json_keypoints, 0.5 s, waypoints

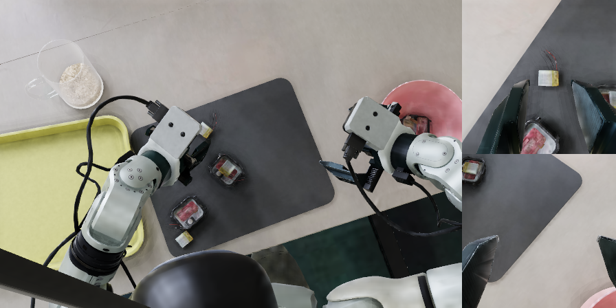R 227 -211 77, 47 53 -71, 73 -68 -3, 81. L 286 -14 35, 45 -58 -68, -79 -62 1, 36. Camera 78 -18 946, 18 -4 -98, -23 -97 0
{"right": {"points": [171.0, -274.4, 162.3, 190.2, -176.3, 78.7, 264.1, -245.6, 75.8]}, "left": {"points": [232.6, 56.2, 116.5, 264.6, -30.7, 35.3, 308.3, 3.5, 34.8]}}

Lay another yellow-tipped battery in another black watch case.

{"right": {"points": [171.9, -290.3, 164.8, 192.2, -193.6, 79.7, 266.4, -263.5, 79.0]}, "left": {"points": [233.3, 55.5, 117.7, 266.1, -31.0, 36.6, 308.8, 2.4, 36.3]}}
